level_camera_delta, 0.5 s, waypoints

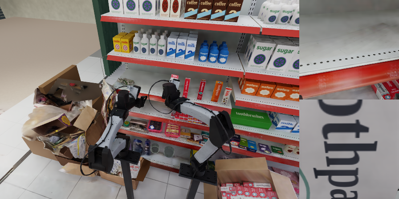R 141 588 890, 16 22 96, 97 13 -19, 41. L -52 612 865, 54 11 83, 84 -3 -54, 64. Camera 914, 0 60 80, 100 0 0

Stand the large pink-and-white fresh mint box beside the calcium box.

R510506500502509481493 L494509507498496506499
